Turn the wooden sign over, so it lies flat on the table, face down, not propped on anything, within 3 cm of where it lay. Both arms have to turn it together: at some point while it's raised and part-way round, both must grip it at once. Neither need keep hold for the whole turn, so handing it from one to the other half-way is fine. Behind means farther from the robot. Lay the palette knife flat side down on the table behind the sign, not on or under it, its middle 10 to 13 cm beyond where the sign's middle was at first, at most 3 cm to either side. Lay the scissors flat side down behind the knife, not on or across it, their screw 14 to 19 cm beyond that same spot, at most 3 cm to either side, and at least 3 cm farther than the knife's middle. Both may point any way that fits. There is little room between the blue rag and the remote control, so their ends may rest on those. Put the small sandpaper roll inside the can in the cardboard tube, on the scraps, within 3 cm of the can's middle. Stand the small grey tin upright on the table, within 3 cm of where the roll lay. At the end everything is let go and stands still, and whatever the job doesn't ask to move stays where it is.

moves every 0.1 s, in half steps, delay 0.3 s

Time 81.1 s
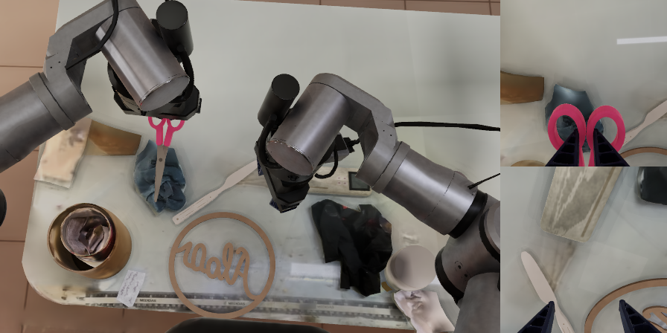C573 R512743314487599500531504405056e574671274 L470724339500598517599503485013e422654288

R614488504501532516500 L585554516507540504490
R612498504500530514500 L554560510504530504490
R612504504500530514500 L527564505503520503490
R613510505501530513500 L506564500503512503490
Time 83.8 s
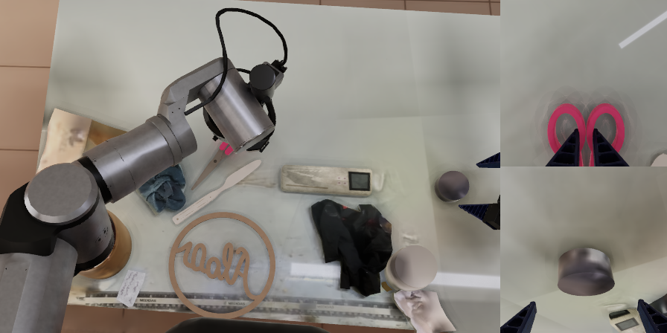C573 R596746315460589521454500411081e609672239 L497758345506597525579510439013e449672286

R483542511 L504498499
R487532507 L502482496
R491520503 L499466493
R494518503 L490438490503500497500
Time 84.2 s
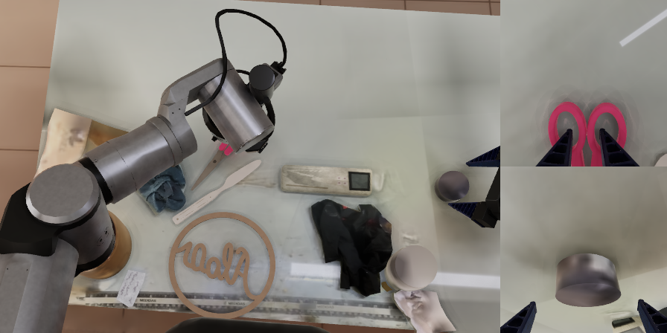C573 R593752318460589522454500411081e607674240 L496759345506597524579511439024e448672286

R494520503 L483422485
R499512501500500500460 L459402484503502494516
R501504499500500500460 L442390480503504489516
R501502499499500499460 L420394480506502486519
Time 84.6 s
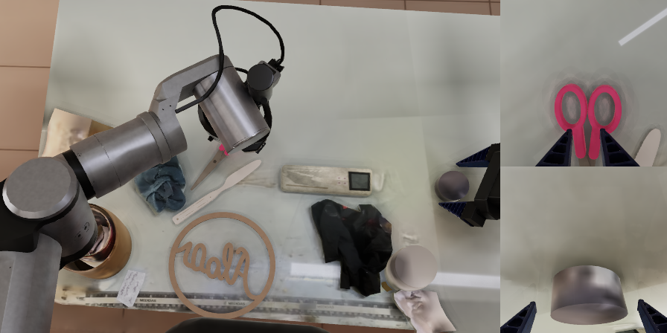C573 R591756319460589522454500411081e605677242 L494750342506597524579510440024e441668288

R501502499499500499460 L413404473506502486511
R501502499500500500460 L399418470505502487506e372476453
R500502497500500500460 L395428471506504486500e377482438
L414450474503502489500
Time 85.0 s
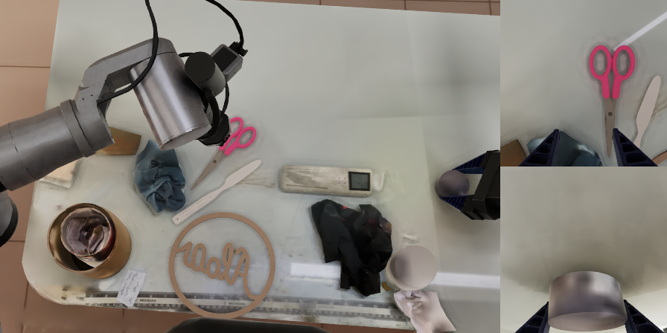C573 R590757319460589521454500411055e605677243 L480729338514595527579505440047e418659286

L435462482504500493500
L469480491
L492492500
L504498502
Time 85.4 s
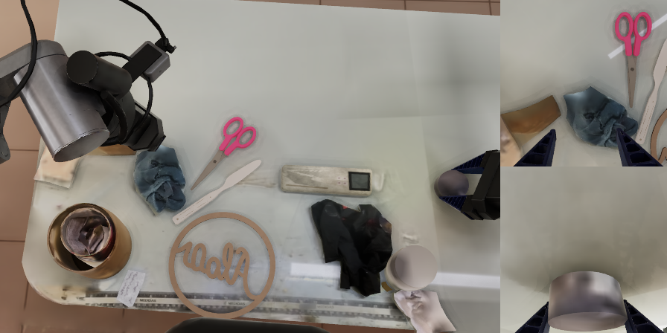C573 R590757319460589522454500411055e605677243 L459716332522593529579500439050e396654276

L504498502
L504496502
L504496502
L501498501
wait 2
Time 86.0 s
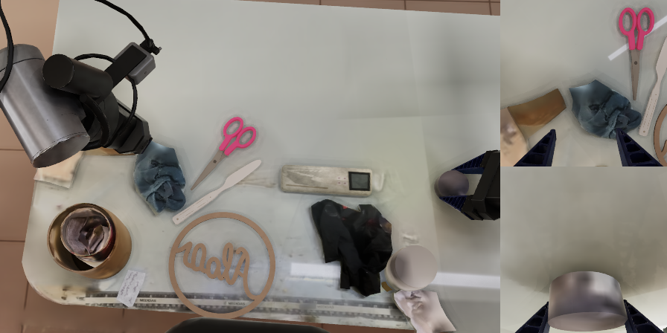C573 R590757319460589522454500411055e605677242 L458715332522593530579500439050e393653273

R497478500
R494456500
R462428498501494501490
R429416493501490501490
R394432485503484500490
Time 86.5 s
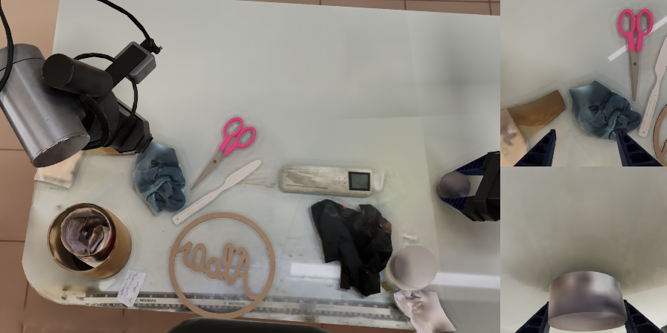C573 R591755318460589521453500412055e606676241 L458715332523593530579501439050e393653273

R375454479504482502490
R365480474503480503490
R366494473501480501490e486528511
R362498474501480501490e477538522
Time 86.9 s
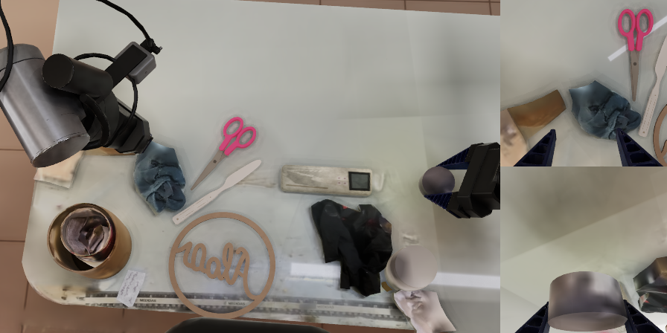C573 R572741315459589518460500409055e609672238 L458715332523593530579500439050e393653273

R360494479503482503490
R362494477501482501490
R362496474501480501490
R363496473501480501490
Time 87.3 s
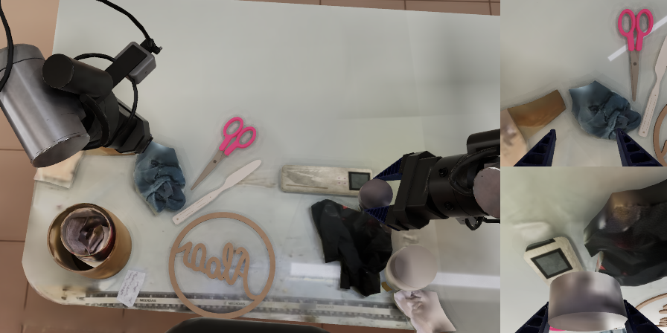C573 R549742310458590514469500405055e607676239 L458715332523593530579500439050e393653273

R363496473501482501490
R363496473501482501490e430544551
R365496472501480501490e420544549
R366494473500482503490
